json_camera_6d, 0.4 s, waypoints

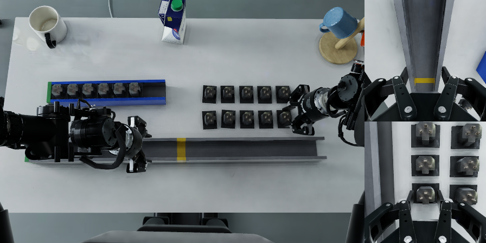R 306 -12 905, -26 22 94, -1 -97 23, 45. L -94 75 853, 30 21 93, -1 -97 23, 66. Camera 904, 1 -23 -97
{"right": {"position": [0.306, -0.012, 0.905], "rotation": [-0.965, -0.053, -0.256, -0.007, -0.973, 0.229], "gripper": 0.045}, "left": {"position": [-0.094, 0.075, 0.853], "rotation": [-0.954, 0.078, 0.288, -0.011, -0.974, 0.227], "gripper": 0.066}}

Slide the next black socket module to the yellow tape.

{"right": {"position": [0.299, -0.013, 0.866], "rotation": [-0.964, -0.053, -0.259, -0.009, -0.973, 0.229], "gripper": 0.078}, "left": {"position": [-0.119, 0.072, 0.835], "rotation": [-0.954, 0.078, 0.289, -0.011, -0.974, 0.227], "gripper": 0.078}}
